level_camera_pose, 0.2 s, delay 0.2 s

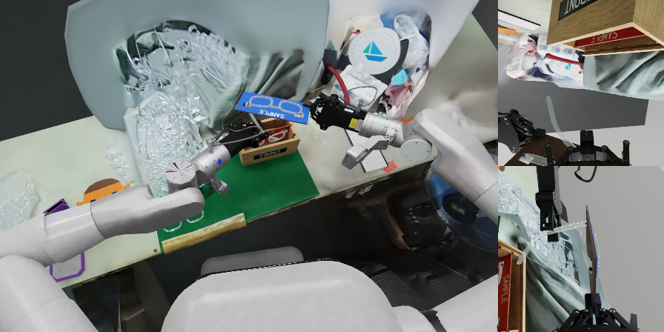R 144 569 386, -91 9 41, 7 -93 36, 2. L 21 614 359, 62 31 72, -79 18 59, 0. Camera 844, 0 93 37, 100 0 0
R536642346409509541507407536002 L505654340562531572421518559000

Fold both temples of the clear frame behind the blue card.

R536642346409509541507407536000 L510650340562531572422518560000
